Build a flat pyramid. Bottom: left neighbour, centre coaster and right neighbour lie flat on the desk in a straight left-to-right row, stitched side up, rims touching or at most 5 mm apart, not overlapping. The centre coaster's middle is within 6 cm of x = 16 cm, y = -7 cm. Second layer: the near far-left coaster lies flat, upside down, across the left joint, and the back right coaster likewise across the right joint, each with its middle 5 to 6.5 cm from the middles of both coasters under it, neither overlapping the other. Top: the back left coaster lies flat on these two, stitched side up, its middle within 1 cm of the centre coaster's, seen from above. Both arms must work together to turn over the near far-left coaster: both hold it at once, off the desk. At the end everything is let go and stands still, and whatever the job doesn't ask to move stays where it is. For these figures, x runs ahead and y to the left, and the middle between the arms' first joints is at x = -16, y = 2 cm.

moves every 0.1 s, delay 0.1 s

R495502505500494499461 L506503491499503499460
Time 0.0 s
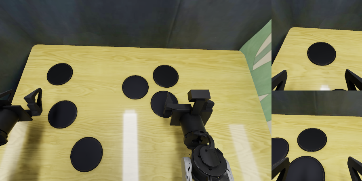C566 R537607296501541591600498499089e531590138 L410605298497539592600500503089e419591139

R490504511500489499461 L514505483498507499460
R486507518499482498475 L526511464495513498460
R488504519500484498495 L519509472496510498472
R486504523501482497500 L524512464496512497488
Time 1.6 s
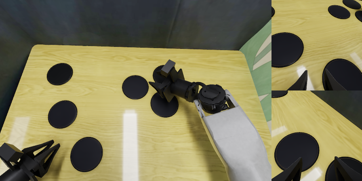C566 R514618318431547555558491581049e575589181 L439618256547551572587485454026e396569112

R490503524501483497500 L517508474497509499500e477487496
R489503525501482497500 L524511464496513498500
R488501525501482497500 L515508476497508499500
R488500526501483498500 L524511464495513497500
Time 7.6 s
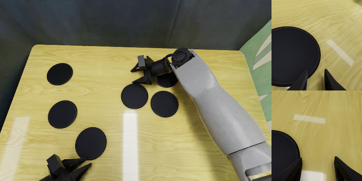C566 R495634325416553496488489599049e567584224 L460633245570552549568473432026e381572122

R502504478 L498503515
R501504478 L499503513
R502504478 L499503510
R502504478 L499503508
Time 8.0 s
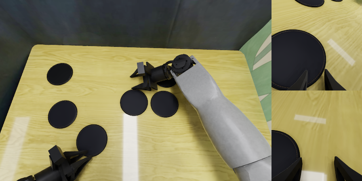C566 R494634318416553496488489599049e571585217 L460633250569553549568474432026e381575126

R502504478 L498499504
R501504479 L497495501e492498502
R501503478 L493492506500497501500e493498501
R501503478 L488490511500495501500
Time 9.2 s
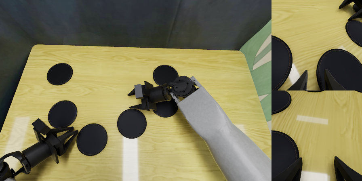C566 R492634297415553496488488599049e578586200 L445630270557554562581475448026e386581133

R502504479 L500501502
R502503481
R502502483
R502502486
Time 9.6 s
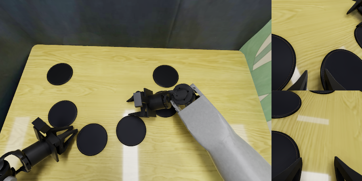C566 R491634290415553496488489599049e581586195 L444631271556555562582475448026e386582133

R503498491
R504493496
R513488508500501499500
R521484518
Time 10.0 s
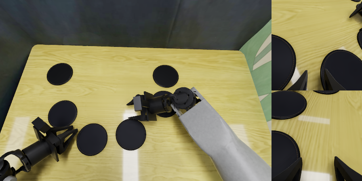C566 R492633287416554495488490599049e582585193 L444631271556554562582474448026e386582134

R537485534500504500500
R547488545500505500500
R555494550501506499500
R555497550501505499500
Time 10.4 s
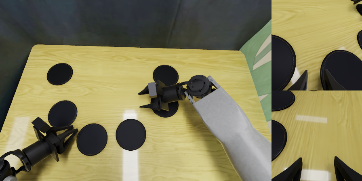C566 R505629300416554499493490599049e585583198 L444631271556554562582474448026e386582134

R549500545500505500500
R544501542500504500500
R525499525
R509496510
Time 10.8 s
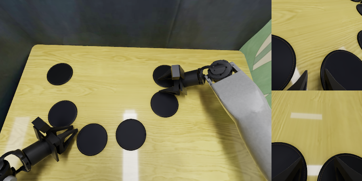C566 R525631316417555505499490599049e586580207 L444631271556554562582474448026e386582134

R498495501
R498500498
R499500498
R499499498
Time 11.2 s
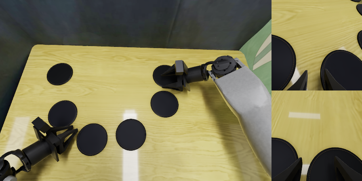C566 R526629318417555506500489599049e586579209 L444631271556554562582474448026e386582134

hold
hold
hold
hold
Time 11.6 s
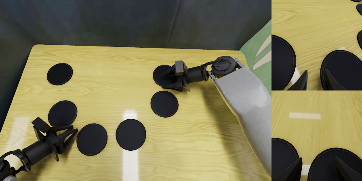C566 R526629318417555505499489599049e586580209 L444631271556554562582474448026e386582134

hold
R504504504
R509508508500501500500
R507508507
R502503504
R499500502
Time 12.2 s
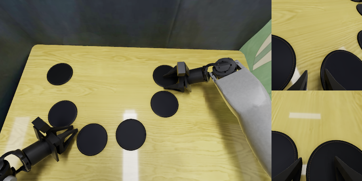C566 R529632319417555506501490600049e585580210 L444631271556554562582474448026e386582134

R498499502
R499499502
hold
hold
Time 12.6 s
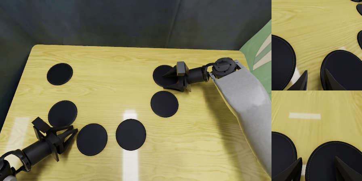C566 R528632319416555506500490600049e585580210 L444631271556554562582474448026e386582134

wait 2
L503497494
L506493488
L517491469500502500500
L526492452500504499500
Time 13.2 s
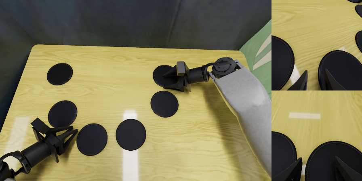C566 R528632319417555506500490599049e585580210 L446629269556554563582475448026e386580131

L531499442499505499500
L528505442499504500500
L518508458
L510510473499502501500
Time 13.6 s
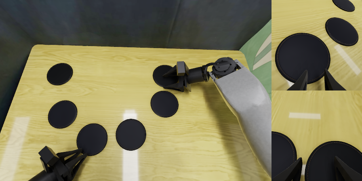C566 R528632319417555506500490599049e585580210 L458629249560553559578473444026e386572120

L502508490e488495501
L499505500e486499506
L497503501
L498502500
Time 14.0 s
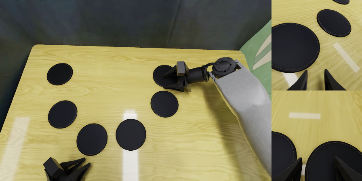C566 R528632319417555506500490599049e585580210 L459631244561554558578474443026e384569117

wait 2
L500500500e504500498
Le513501494
L501499501e524501490
L500500500e531501487
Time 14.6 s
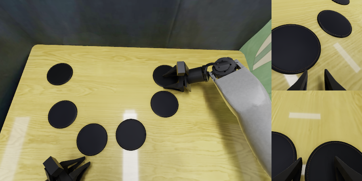C566 R528632319417555506500490599049e585580210 L459630245561554559578475442026e386570117

L501501498e531500487
L501501498e523500491
Le511499495
L498502499
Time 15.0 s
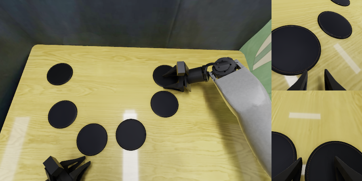C566 R528632319417555506500490599049e585580210 L460630245561553559578474443026e394570114

L499501499
hold
hold
hold
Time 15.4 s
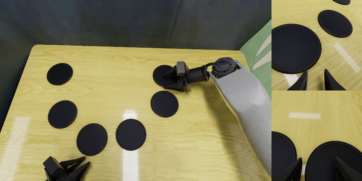C566 R528632319417555506500490599049e585580210 L459631245560554559578475443026e395570113

hold
hold
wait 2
R496500500 L504501500
R492501500 L507501499
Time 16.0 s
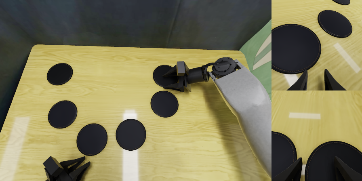C566 R528632319417555506500490599049e585580210 L459631245560554559578475443026e396570113

R489503500 L509504500
R488505501 L511506500
R492507501 L507507501e493504506
R496507501 L503506503e489504508
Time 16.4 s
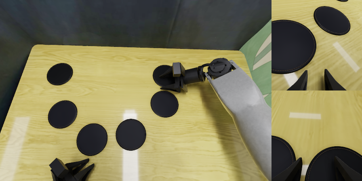C566 R524633319416555505499490599049e583581211 L463633243560555558578474443026e397570113

R500505498 L499503505
R501504496 L497503507
R501503492 L498501511
R502503488 L498501513
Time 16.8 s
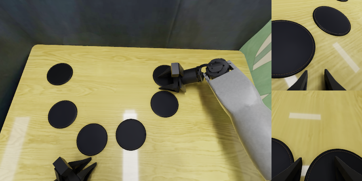C566 R524634319416554505499489599049e583581211 L464634244561554558578474443026e395571115

R502504482 L498501515e491509515
R505505480 L498501516e490509515
R505505479 L497501514
R505505478 L497501512
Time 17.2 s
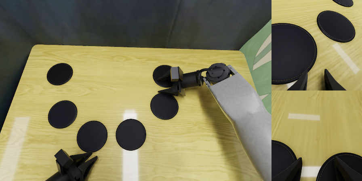C566 R523633314416553507500487599049e585581206 L464634249561554558578473443026e393575120

R505505477 L498501508
R505506477 L498501506
R505506477 L497496503
R505506476 L496492502e490498502
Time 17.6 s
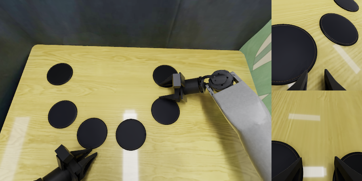C566 R523633308416553507500487599049e588581199 L463634252561554558577474442026e393576122

R504506476 L490490508500498500500e488500505
R504506476 L485489514
R504506477 L478493525501498500500
R505506477 L475494533501497500500
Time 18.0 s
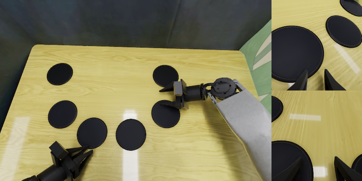C566 R524633301416553507500487599049e591579193 L459632255560555559579473445026e390577124

R505506477 L474496536501497500500
R505506477 L475499534501497500500
R504506479 L480500527
R504506481 L485502520500498500500
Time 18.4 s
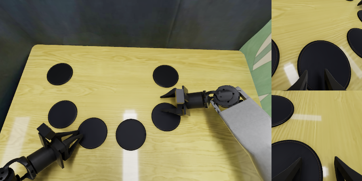C566 R524633294416553507500487599049e593578188 L449630268557554562581474448026e389581131

R503503486 L493502511
R503501489 L498503505
R507496492498505499500 L500501502
R512492493499511499500
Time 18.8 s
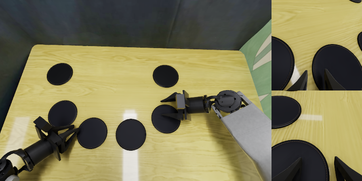C566 R524633291416553507500488599049e595577185 L445631272556554563582474449026e388583134

R516495490499516500500 L501499501
R515499487499515500500 L501498501
R514503484498516500500
R514503486498515500500
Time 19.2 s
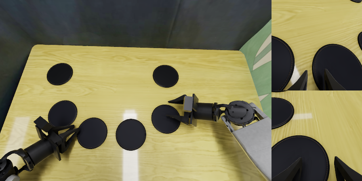C566 R530630289420554524521488597049e597574173 L445631272556554563582474449026e388583134

R514502486498517501500
R515502487499517501500
R516501485499519501500
R513504483498517501500
